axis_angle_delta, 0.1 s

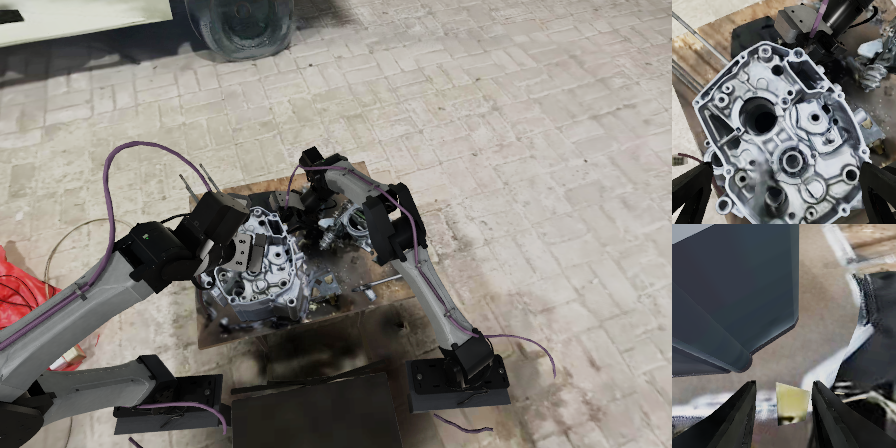R 405 64 14, -29 71 -64, 94 32 -7, 35. L 240 131 232, 56 -15 -82, -27 -96 0, 90. Camera -118 -36 872, 52 -4 -85, -7 -100 0

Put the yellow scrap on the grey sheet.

right position: 0.5 0.0 1.5; rotation: 0.57 -0.75 -0.33 1.5; gripper: 3.5
left position: 0.0 0.0 0.0; rotation: 0.50 -0.59 0.63 0.1; gripper: 8.9
